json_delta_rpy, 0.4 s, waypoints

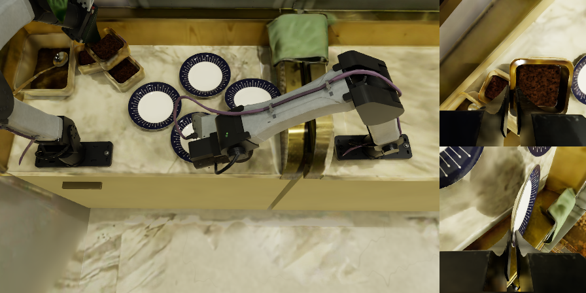R 68 -71 89, 73 -5 -68, 68 0 73, 6. L 304 340 117, 43 -45 -79, -73 -69 0, 10. Camera -287 16 830, 35 -1 -94, -2 -100 0

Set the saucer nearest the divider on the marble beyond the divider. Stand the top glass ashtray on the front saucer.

{"right": {"position": {"x": 41.2, "y": -13.9, "z": 85.7}, "rotation": {"roll": 0.5, "pitch": -0.7, "yaw": -1.4}, "grip": 0.00}, "left": {"position": {"x": -33.8, "y": -43.0, "z": -2.2}, "rotation": {"roll": -0.5, "pitch": -0.2, "yaw": -8.7}, "grip": 0.00}}
